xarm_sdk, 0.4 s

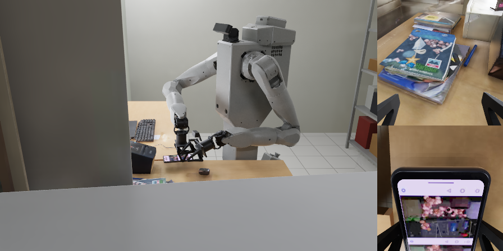R 415 72 46, -1 0 -100, 19 98 0, 80. L 453 254 141, 94 2 -33, 1 -100 -2, 89. Camera 961 1703 867, -32 -88 -34, -94 34 0
right.set_servo_cartesian([415.4, 71.8, 45.9, -179.8, -0.4, 168.8])
right.set_gripper_position(759)
left.set_servo_cartesian([452.7, 254.4, 140.5, -176.3, -70.6, -2.7])
left.set_gripper_position(842)

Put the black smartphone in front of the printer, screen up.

right.set_servo_cartesian([425.8, 88.6, 34.3, -180.1, 0.0, 176.9])
right.set_gripper_position(374)
left.set_servo_cartesian([452.7, 254.4, 137.6, -176.3, -70.6, -2.7])
